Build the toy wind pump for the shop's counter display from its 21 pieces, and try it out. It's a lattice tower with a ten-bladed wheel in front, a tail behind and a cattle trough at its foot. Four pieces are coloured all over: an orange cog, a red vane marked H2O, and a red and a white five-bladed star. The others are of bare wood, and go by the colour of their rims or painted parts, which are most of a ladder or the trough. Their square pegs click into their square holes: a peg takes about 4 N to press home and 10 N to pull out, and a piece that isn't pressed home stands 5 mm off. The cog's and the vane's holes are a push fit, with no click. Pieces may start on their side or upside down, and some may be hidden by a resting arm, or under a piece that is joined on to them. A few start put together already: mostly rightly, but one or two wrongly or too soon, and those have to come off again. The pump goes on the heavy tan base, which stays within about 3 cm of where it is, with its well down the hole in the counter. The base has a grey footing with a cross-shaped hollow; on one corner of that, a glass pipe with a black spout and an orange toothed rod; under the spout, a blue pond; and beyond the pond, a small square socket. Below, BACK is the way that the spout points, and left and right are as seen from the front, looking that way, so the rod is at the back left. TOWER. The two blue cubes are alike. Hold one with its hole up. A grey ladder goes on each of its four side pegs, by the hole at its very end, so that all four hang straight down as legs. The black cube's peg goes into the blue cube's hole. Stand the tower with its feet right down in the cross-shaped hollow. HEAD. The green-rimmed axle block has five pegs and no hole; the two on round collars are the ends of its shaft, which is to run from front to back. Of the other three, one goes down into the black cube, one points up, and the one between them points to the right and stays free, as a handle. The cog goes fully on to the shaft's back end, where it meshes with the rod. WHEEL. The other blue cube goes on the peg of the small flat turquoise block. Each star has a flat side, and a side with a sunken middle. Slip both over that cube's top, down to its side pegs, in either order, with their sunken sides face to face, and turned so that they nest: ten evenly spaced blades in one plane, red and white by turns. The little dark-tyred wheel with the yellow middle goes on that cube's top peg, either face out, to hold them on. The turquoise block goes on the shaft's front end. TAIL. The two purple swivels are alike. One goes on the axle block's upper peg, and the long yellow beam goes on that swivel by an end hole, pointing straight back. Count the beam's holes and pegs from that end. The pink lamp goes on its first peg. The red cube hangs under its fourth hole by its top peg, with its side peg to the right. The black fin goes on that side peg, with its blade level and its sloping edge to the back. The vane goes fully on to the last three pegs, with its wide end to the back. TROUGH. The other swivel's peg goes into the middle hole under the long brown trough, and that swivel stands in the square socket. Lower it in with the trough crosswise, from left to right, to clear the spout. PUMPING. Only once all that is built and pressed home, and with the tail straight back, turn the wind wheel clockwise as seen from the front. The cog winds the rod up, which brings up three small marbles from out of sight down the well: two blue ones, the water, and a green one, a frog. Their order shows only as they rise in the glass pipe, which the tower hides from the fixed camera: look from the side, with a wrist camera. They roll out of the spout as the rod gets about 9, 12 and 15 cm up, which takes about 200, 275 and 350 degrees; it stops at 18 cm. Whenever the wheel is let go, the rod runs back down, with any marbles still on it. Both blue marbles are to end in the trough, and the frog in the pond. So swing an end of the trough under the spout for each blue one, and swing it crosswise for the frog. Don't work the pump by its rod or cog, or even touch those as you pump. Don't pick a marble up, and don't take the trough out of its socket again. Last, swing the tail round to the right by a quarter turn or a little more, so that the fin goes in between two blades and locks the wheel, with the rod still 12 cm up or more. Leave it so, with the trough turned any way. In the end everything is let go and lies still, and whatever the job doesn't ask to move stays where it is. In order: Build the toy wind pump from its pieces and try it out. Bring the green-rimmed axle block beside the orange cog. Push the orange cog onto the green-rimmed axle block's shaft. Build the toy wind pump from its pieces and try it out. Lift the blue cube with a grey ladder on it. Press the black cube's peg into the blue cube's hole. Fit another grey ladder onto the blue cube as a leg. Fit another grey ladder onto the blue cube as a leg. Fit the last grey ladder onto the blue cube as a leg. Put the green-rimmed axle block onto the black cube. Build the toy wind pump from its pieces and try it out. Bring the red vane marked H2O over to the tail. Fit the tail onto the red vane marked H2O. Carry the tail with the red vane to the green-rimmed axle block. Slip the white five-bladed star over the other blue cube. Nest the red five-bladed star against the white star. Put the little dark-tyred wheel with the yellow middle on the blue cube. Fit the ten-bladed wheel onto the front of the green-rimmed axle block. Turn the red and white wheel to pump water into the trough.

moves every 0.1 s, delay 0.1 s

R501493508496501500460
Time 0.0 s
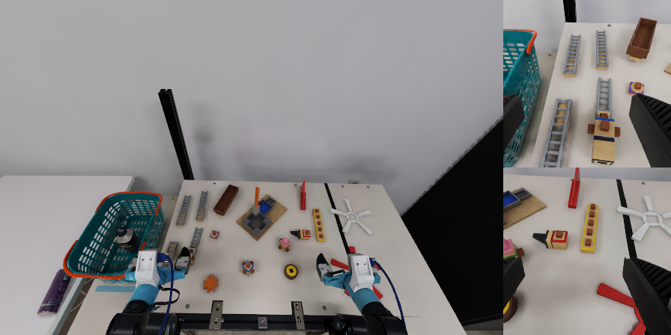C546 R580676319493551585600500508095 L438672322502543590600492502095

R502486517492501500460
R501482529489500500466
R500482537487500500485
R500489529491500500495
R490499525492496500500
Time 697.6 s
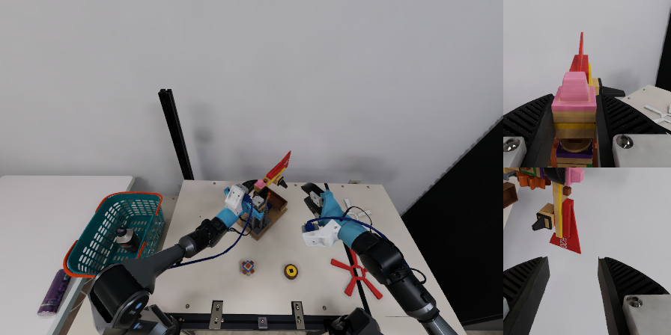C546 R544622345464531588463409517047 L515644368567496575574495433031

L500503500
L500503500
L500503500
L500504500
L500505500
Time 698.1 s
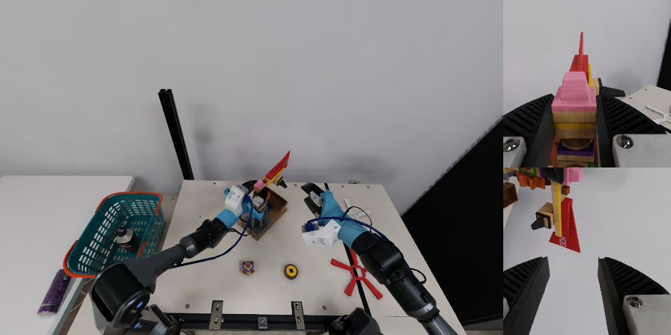C546 R544622345464531588463409517047 L515645368566496575574494434031

L500506500
L500506500
L500507501
L500509501
L500508500
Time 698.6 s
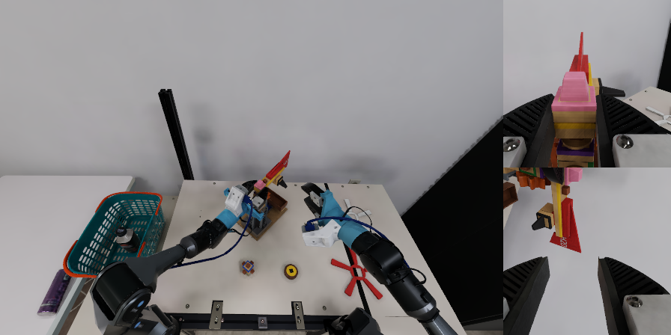C546 R544622345464531588463409517047 L515645368566494575574495433031

L500508500
L500508500
L500508500
L500508500
L500508500
L500507500
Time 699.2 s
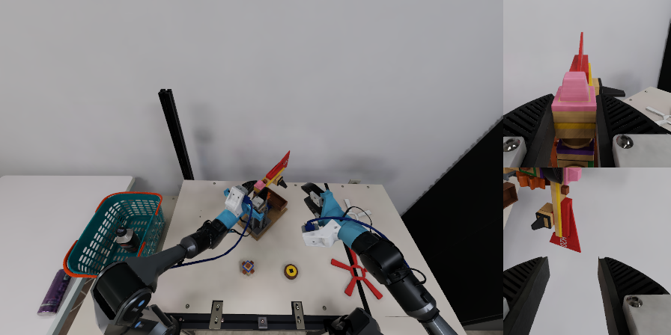C546 R544622345464531588463409517047 L515646368566495575575494434031

L500503500
L500503500
L500503500
L500503500
L500503500
L500503500
L500503500
L500503500
L500503500
L500503500
L500503500
L500503500
L500503501
L500502500
L500502500
L500502501
L500502500
L500502500
L499503501
L498503502
L498509502497500502490
L499516502495500503490
L499522502494500503490
L498527502493499504490
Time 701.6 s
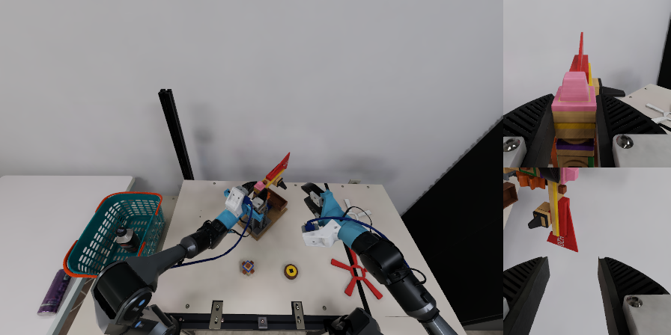C546 R544622345464531588463409517047 L515647368567496574574495433031

L498532501492499505490
L498537501491499506490
L497542501490499508490
L497547501489499509490
L497546501489499508490
L497545501489499508490
L497545500489499508490
L497545501489499508490
L497529501493499505490
L498513501497500502490
L498501501500500500490
L498487500504500497490
L499483499505500496490
L499479499506500496490
L498479500506500496490
L498480500505500496490
L498480500505500496490
L498480500505500496490
L498480500505500496490
L499480499505500496490
L499480499505500496490
L499480499506500496490
L498480500506500496490
L498480500505500496490
L498480500505500496490
L498480500505500496490
L498480500506500496490
L498480500505500496490
L499480499505500496490
L499480499505500496490
L498480500506500496490
L498480500506500496490
L498480500505500496490
L498480500505500496490
L499480499505500496490
L499480499505500496490
L498480500506500496490
L498480500506500496490
L498480500505500496490
L498480499505500496518
L499480499505500496518
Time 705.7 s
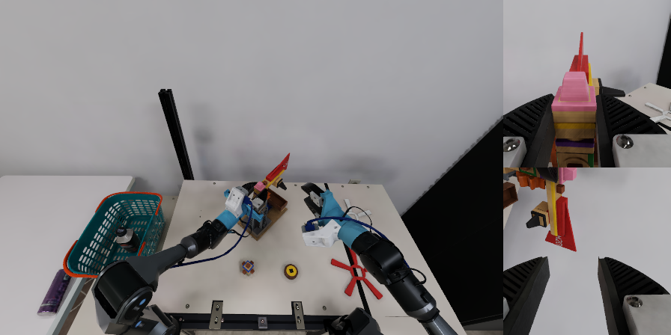C546 R544622345464531588463409517047 L515648368567496574574494433033

L499480500506500496514
L498481500505500496500
L498482500505500496500
L498484500504500497500
L498484500504499497500
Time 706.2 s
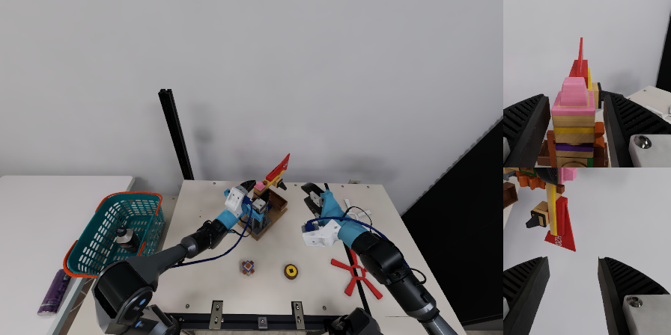C546 R544622345464531588463409517047 L515646368567494574574494433047

R506508510496504501493 L498476500504499497500
R513515520492508501493 L498467500504500497500
R519522528488511501500 L498460500503500497500
R522525531487513500500 L498457499503500497500
R519523528488511500500 L498462499503500497500
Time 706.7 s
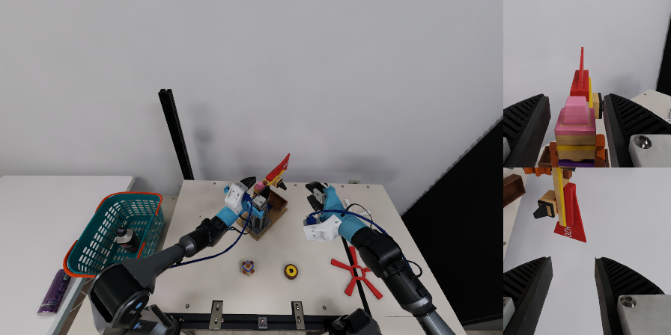C546 R550627351472538588469410529041 L515640368567493574574495433047

R521523527488512501500 L497470499503500497500
R524523527488512502500 L498477499502500498500
R523523525489512503500 L497480499502500498500
R525523523489512503500 L497481499502499497500
R527524523488512503500 L497482499503499497500
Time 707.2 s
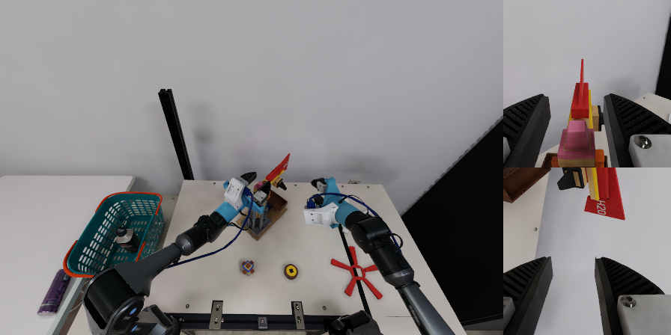C546 R560638362486552584477416548041 L516636368567494574574495433047

R527523521489512503500 L497482499503499497500
R528524520489512504500 L498483499503500497500
R530525519489513505500 L498483499503500497500
R529524517489512505500 L498483498503500497500
R530525515489512505500 L498483499503500497500
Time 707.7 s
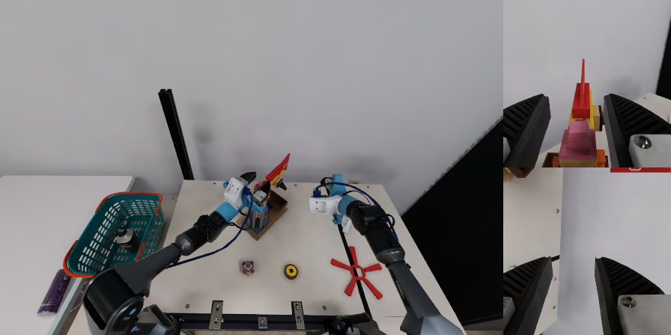C546 R572648369497564577492423564041 L515636369566494575574495433047

R531525515489513505500 L498483499503500497500
R530524514490512505500 L498483499503500497500
R532525512490513506500 L498483499503500497500
R534526510490513506500 L498483499503500497500
R532525509490512506500 L498485499503500497500
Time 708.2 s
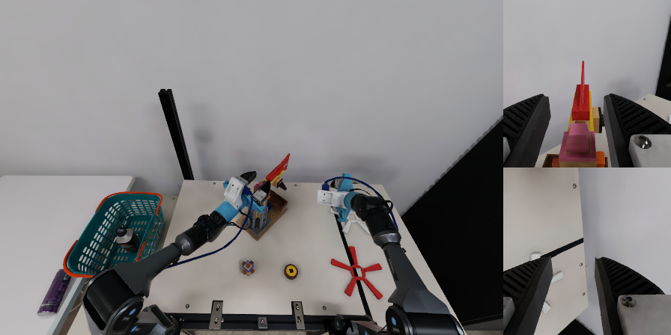C546 R586658373504574567510433573041 L515634369567493574574494433047

R532526507490513506500 L498488499502500498500
R533527506490513507500 L498489499502500498500
R532526504491513507500 L498489499502500498500
R533526503491513507500 L498489499502499498500
R534527501491513508500 L498489499502499498500
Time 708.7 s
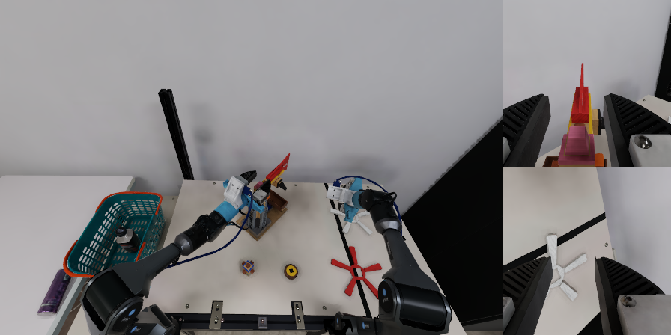C546 R600668375509582556530444577041 L515634368567493574574494433047

R533525501492512508500 L498489500502500498500
R533526498491512508500 L499489499502500498500
R533527497491513508500 L499489499
R531526496492512508500 L498490499
R532527494492513509500 L498490499
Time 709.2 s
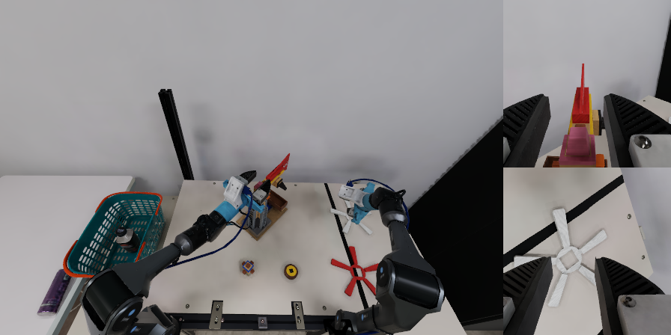C546 R614678373509589545550457575041 L515634368567493574574494433047

R533527493492513509500 L499490499
R530525493493513509500 L498490499
R530526491493513509500 L498490499
R530526489493513510500 L499490499
R528525489493512509500 L498490499
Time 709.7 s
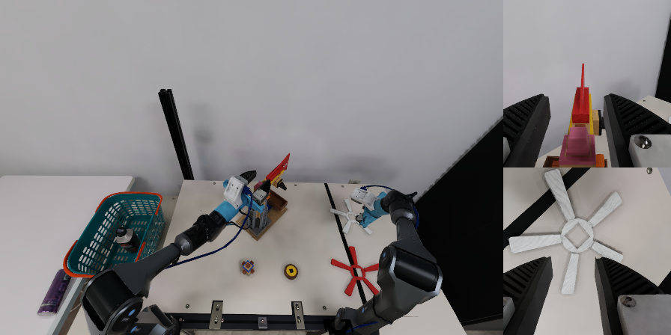C546 R627689369505593536568470567041 L515634368567493574574494433047

R524523489494511508500 L498490499
R519519490495509507500 L498490499
R516516492496508507500 L498490499
R513513493497506506500 L499490499
R511511495498505505500 L499491500
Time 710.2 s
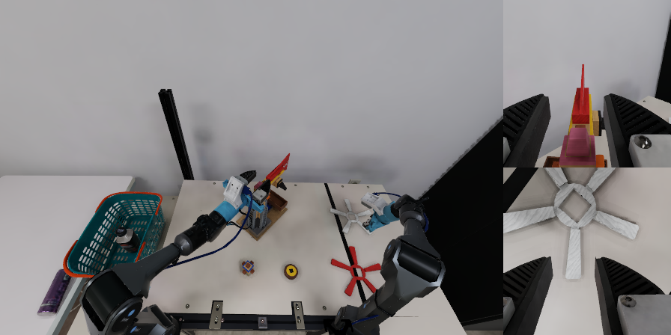C546 R635696365501595530578481559041 L515633368566492574574494433047

R508510495498504504500 L499493500
R506508497498503503500 L499494500
R506507497498502503500 L499495500
R506507497498502503500 L499495500
R507508496498503503500 L499495500
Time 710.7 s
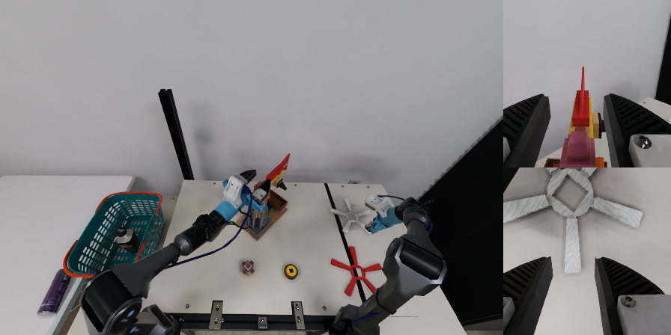C546 R638698363499596529582484555041 L515633368566492574574494433047

R506508496498503503500 L499495500
R504506497498502503500 L499495500
R502504499 L499495500
R500503499 L500496500
R500503499 L500497500
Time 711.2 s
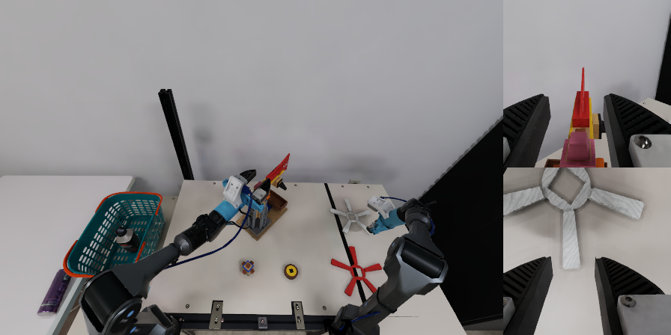C546 R640699362498596528583486553041 L515632368566491574574494433047

R500503499 L499497500
R500503499 L499497500
R500503499 L499497500
R500503499 L500497500
R501503499 L500497500
L500497500
L500497500
L500497500
